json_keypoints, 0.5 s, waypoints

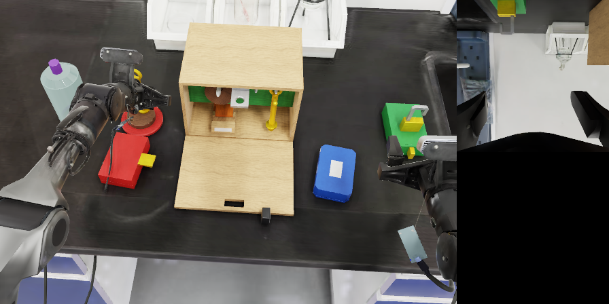R 461 -306 221, 96 -1 -27, 1 100 -1, 88. L 660 220 84, 72 -9 -69, 11 99 -2, 41. Camera 17 -17 816, 56 4 -82, 7 -100 0
{"right": {"points": [345.3, -304.7, 253.0, 460.7, -359.8, 221.8, 461.4, -251.7, 220.6]}, "left": {"points": [573.9, 230.9, 166.3, 663.5, 249.8, 83.1, 656.7, 189.4, 84.2]}}

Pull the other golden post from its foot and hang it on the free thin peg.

{"right": {"points": [345.4, -304.9, 253.1, 460.8, -359.8, 221.8, 461.3, -251.7, 220.6]}, "left": {"points": [573.8, 231.2, 175.6, 662.6, 230.5, 94.3, 660.3, 210.7, 94.5]}}
